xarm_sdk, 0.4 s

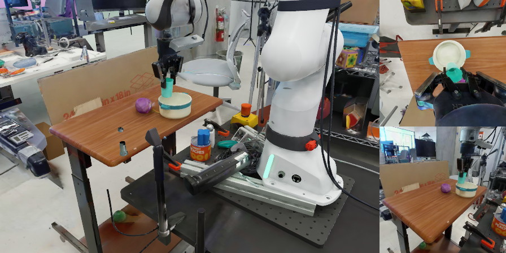R 504 -65 115, 2 0 -100, -3 100 0, 48. Camera -257 693 509, 58 -67 -47, -75 -66 0
arm.set_servo_cartesian([504.5, -65.0, 114.6, 179.8, 0.9, -178.4])
arm.set_gripper_position(460)

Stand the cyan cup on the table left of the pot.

arm.set_servo_cartesian([481.7, 9.6, 139.6, 179.9, -0.3, -179.4])
arm.set_gripper_position(74)
